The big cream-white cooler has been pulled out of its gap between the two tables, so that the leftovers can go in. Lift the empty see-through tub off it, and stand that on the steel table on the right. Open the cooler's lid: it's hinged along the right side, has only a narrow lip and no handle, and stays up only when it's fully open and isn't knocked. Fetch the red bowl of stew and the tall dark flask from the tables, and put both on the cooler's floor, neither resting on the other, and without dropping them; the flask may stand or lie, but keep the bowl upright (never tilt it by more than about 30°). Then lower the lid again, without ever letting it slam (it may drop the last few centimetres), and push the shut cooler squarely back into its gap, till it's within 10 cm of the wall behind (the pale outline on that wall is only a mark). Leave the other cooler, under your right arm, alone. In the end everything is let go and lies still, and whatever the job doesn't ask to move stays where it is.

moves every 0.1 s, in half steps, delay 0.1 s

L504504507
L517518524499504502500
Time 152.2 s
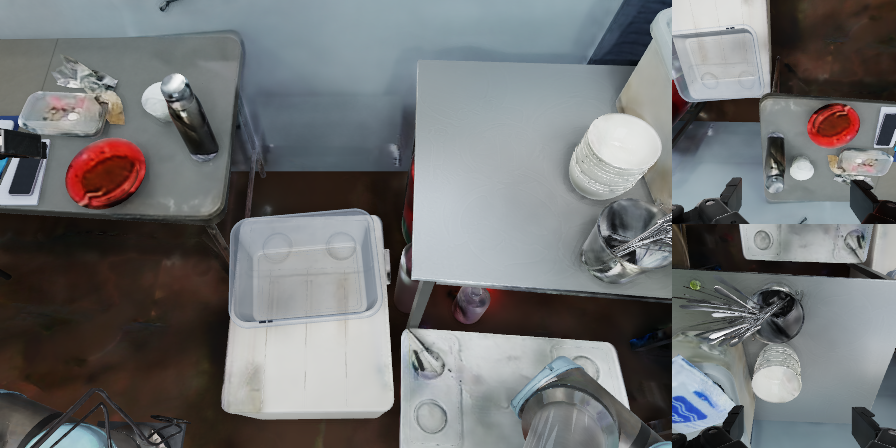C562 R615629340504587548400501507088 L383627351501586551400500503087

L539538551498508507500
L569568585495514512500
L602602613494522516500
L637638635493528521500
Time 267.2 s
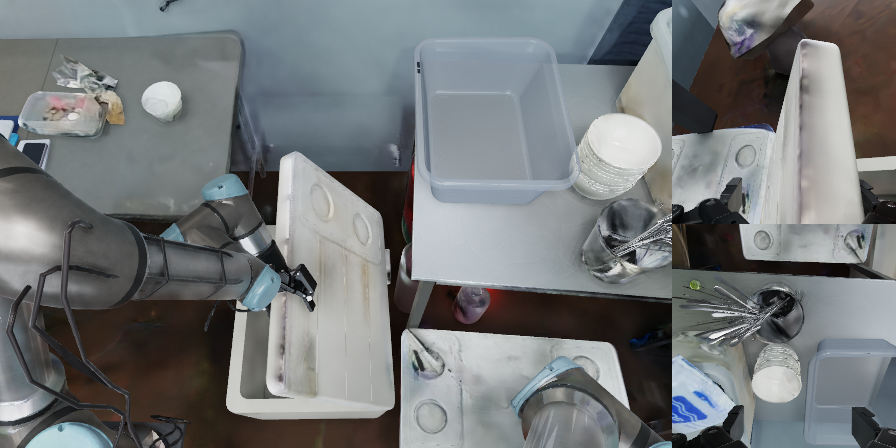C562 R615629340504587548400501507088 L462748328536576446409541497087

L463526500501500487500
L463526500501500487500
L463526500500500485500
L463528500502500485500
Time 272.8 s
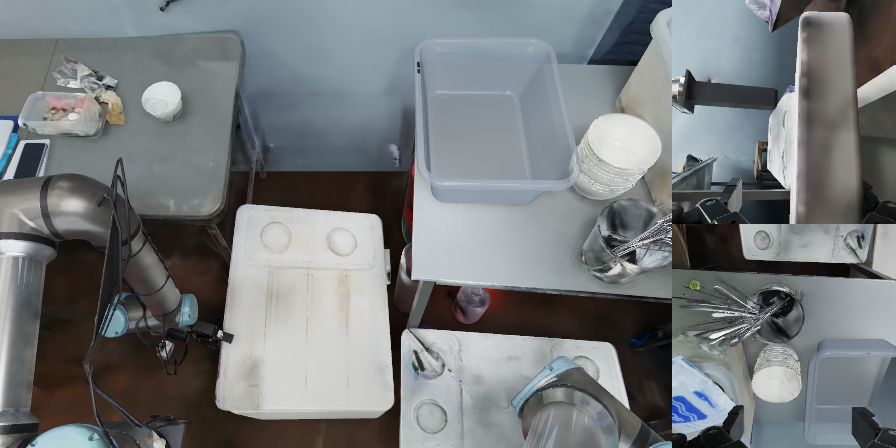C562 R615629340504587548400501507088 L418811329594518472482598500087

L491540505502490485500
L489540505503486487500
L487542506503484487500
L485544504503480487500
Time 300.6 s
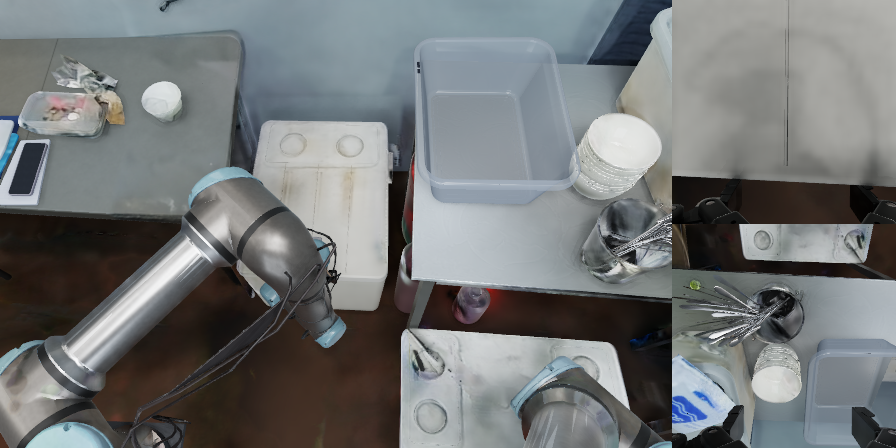C562 R615629340504587548400501507088 L461842384487598515599514493087

L505494517
L504494515
L504494513
L504494513
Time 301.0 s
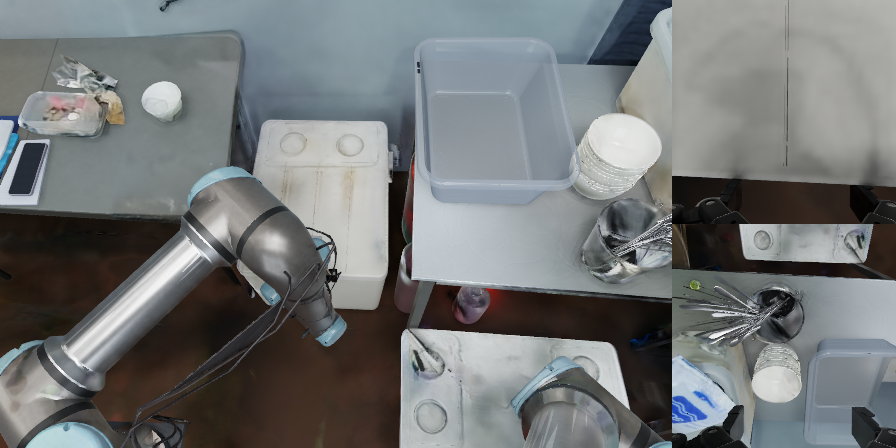C562 R615629340504587548400501507088 L462842385487598516599514493087

L500500500500500500500
hold
L499500498
L499498496
L498498494
L499498496
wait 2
L502498501
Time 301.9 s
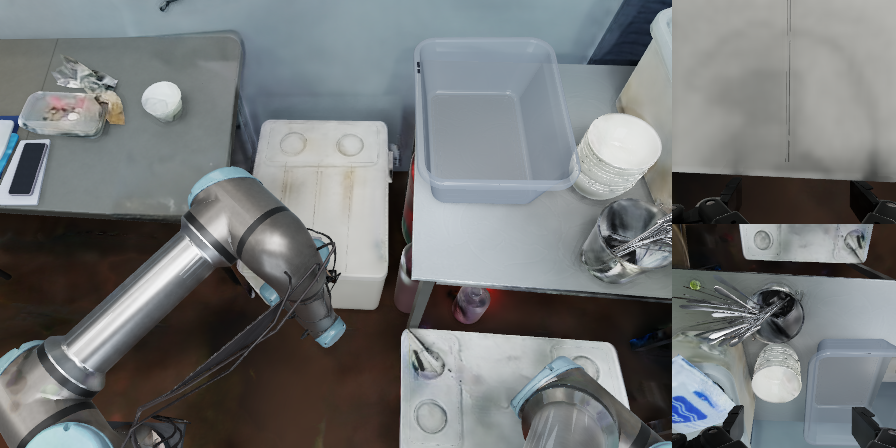C562 R615629340504587548400501507088 L461841384487598516599514493087

L502498501
L502498501
L502498501
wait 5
L497478476
L497456451
L489418430
L482388420
L475364418
L469350419
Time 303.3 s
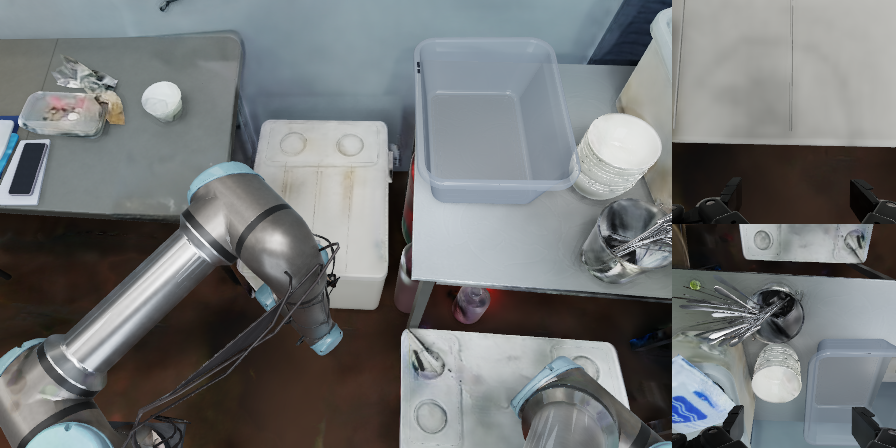C562 R615629340504587548400501507088 L460831376487598515599514493087

L466342422
L465338425
L463336425
L463336425
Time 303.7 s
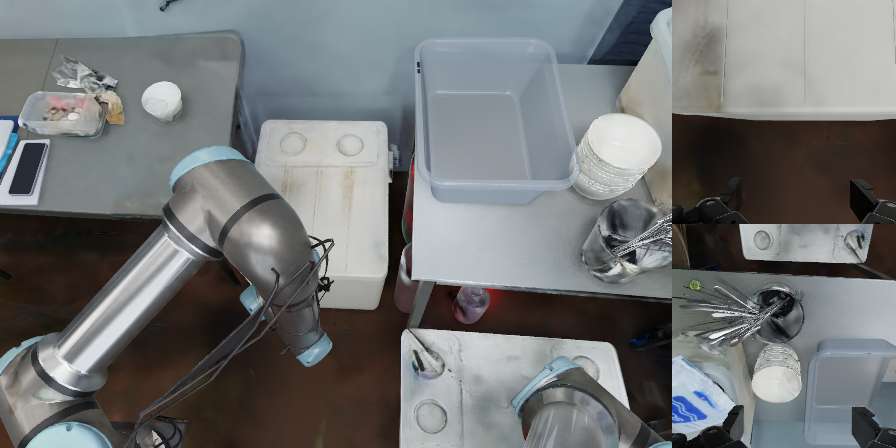C562 R615629340504587548400501507088 L457812367487598515599514493087

L469376442
L479416460
L485454477
L492478488
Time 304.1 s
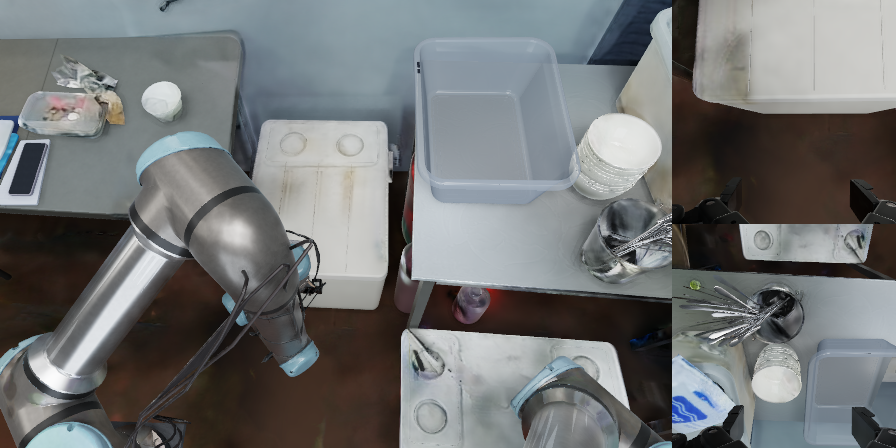C562 R615629340504587548400501507088 L453798360487598516599514493087

L496490495
L497496497
hold
hold
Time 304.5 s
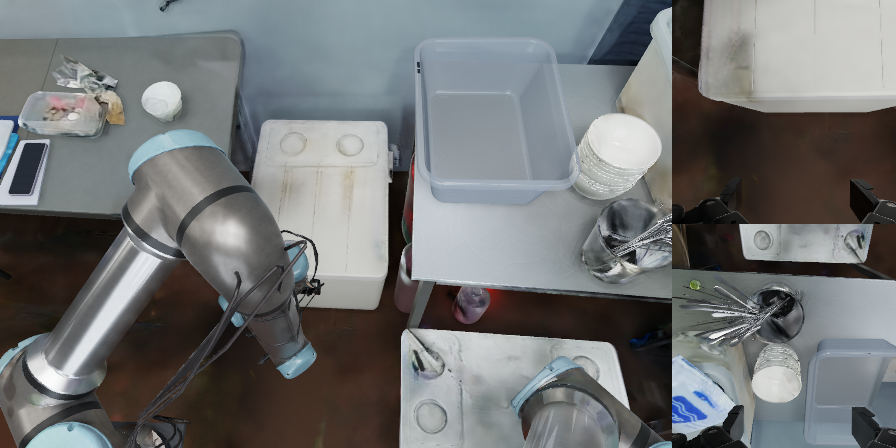C562 R615629340504587548400501507088 L453796360487598516599514493087

hold
hold
hold
hold
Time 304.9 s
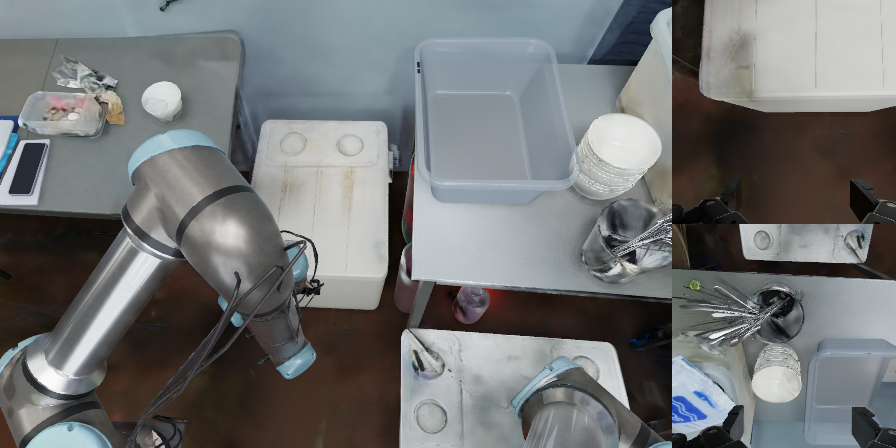C562 R615629340504587548400501507088 L453796360487598516599514493087

hold
hold
hold
hold
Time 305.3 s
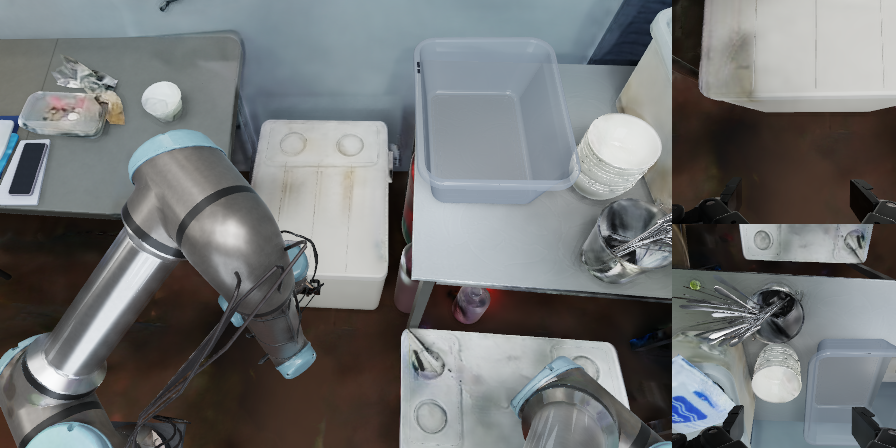C562 R615629340504587548400501507088 L453796360487598516599514493087

hold
hold
hold
hold
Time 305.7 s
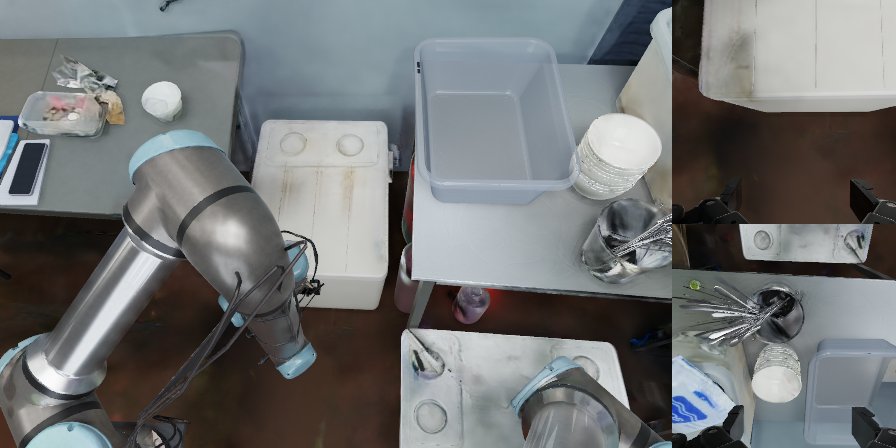C562 R615629340504587548400501507088 L453796360487598516599514493087

done
